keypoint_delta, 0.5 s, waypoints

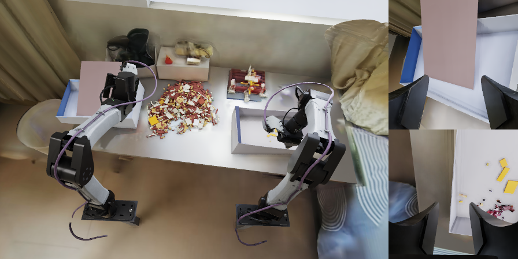R 399 816 389, -25 96 -11, 1 12 99, 43. L -324 748 595, -44 39 81, 83 52 19, 73. Camera 932, 1 88 48, 100 -2 0

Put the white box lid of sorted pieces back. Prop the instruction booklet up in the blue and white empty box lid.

R500500500500499495500500504 L503492481494515489490504489
